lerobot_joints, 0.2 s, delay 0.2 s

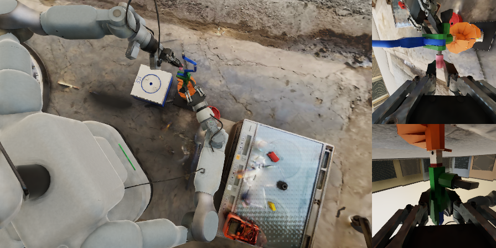R joints -23 60 -40 70 -129 -22 42, 486 122 357, 13 99 1, -99 13 0, 26. L joints 33 -21 10 -109 20 -20 45, 491 176 392, 42 -56 -71, -46 55 -70, 14. Camera 319 -126 1253, 6 9 -99, 83 -56 0
{"right_j1.pos": -22.5, "right_j2.pos": 60.3, "right_j3.pos": -40.0, "right_j4.pos": 70.0, "right_j5.pos": -129.4, "right_j6.pos": -21.7, "right_j7.pos": 42.5, "right_grip.pos": 26, "left_j1.pos": 32.8, "left_j2.pos": -21.0, "left_j3.pos": 9.8, "left_j4.pos": -109.2, "left_j5.pos": 19.6, "left_j6.pos": -19.6, "left_j7.pos": 44.5, "left_grip.pos": 13}

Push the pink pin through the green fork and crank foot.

{"right_j1.pos": -22.1, "right_j2.pos": 61.3, "right_j3.pos": -39.8, "right_j4.pos": 68.5, "right_j5.pos": -129.2, "right_j6.pos": -21.4, "right_j7.pos": 42.3, "right_grip.pos": 0, "left_j1.pos": 33.3, "left_j2.pos": -20.7, "left_j3.pos": 10.0, "left_j4.pos": -111.2, "left_j5.pos": 19.6, "left_j6.pos": -18.2, "left_j7.pos": 44.7, "left_grip.pos": 0}
